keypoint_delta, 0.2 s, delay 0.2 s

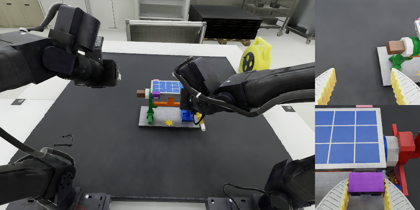R 129 352 451, 2 58 81, 100 0 -2, 27. L -135 271 433, 15 63 76, 99 -10 -12, 49. Camera 522, 2 65 76, 100 -4 0

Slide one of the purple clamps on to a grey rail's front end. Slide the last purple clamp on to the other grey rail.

R498503503529500500474500500 L500500500504500500496501501
